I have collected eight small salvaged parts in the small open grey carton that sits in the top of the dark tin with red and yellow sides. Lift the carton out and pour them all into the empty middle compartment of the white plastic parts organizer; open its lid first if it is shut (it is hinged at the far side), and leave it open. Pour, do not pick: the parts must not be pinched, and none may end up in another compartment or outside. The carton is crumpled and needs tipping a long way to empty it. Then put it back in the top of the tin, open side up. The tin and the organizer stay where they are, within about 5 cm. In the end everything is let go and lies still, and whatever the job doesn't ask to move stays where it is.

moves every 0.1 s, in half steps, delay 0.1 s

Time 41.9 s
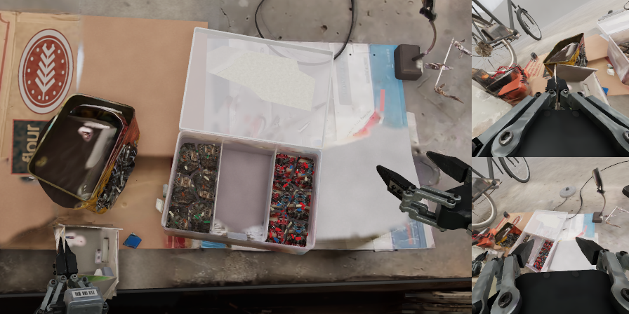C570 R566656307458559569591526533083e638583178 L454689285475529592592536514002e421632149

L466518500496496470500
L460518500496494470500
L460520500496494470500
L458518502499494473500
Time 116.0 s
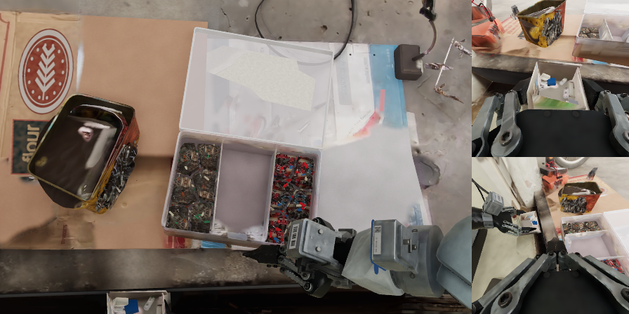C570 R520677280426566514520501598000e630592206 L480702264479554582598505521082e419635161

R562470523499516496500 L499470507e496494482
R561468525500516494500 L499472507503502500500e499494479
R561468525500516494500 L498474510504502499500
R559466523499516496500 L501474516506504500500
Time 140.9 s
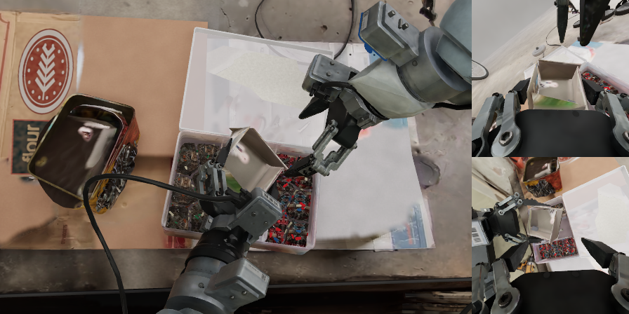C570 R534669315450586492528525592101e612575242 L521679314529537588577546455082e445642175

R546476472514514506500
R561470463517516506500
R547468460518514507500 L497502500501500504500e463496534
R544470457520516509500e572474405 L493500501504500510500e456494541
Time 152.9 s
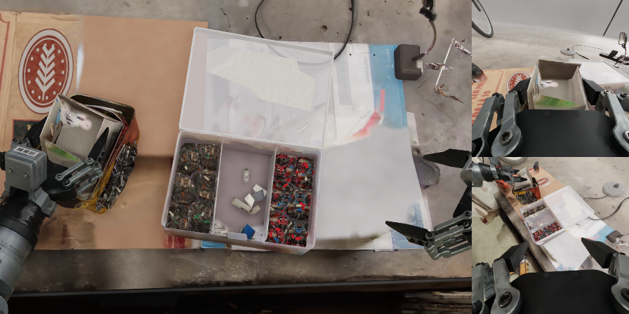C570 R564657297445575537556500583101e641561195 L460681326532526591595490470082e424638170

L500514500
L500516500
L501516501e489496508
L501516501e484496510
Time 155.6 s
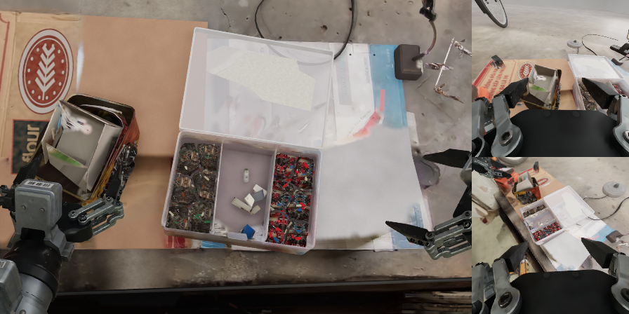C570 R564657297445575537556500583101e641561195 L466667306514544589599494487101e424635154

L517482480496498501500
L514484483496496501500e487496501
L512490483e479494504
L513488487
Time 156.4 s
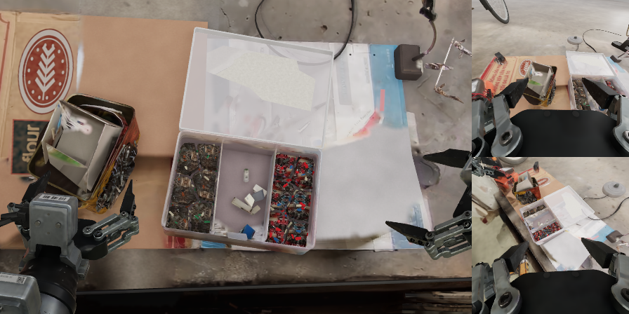C570 R564657297445575537556500583101e641561195 L469663300510549587599495491101e423634153

L504494499
L503494500
L501496499
hold
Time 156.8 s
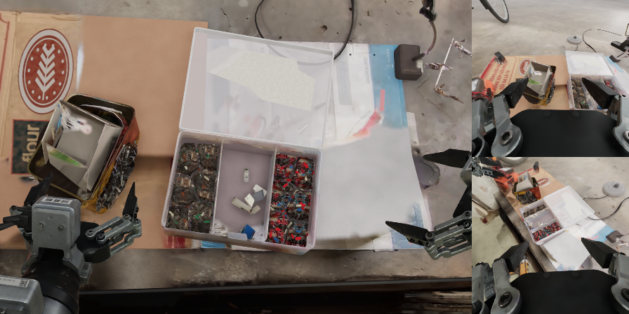C570 R564657297445575537556500583101e641561195 L470663300511548587599496490101e422634154

hold
hold
hold
hold
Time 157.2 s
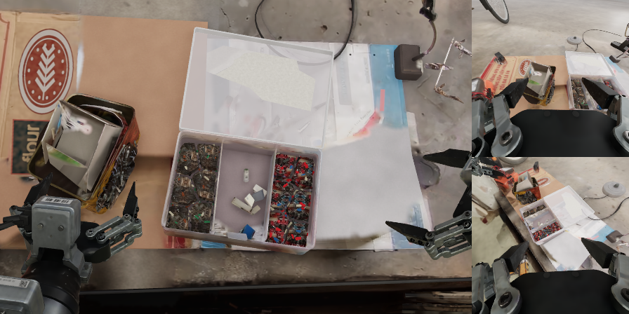C570 R564657297445575537556500583101e641561195 L470662300511548587599496490101e422634154

hold
hold
hold
hold
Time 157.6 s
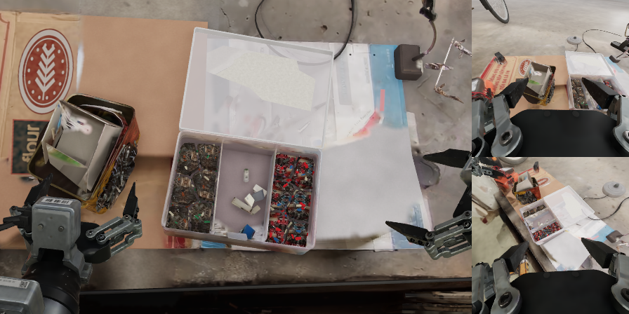C570 R564657297445575537556500583101e641561195 L470662300511548587599496490101e422634154

hold
hold
hold
hold
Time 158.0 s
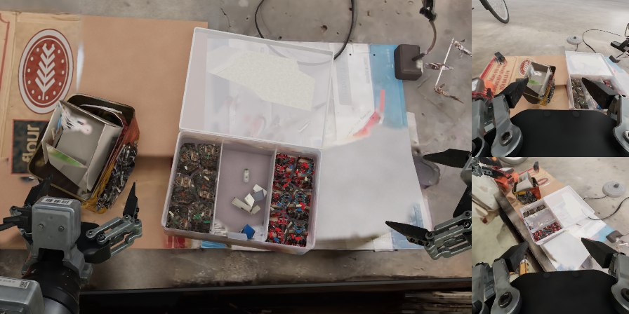C570 R564657297445575537556500583101e641561195 L470662300511548587599496490101e422634154

done
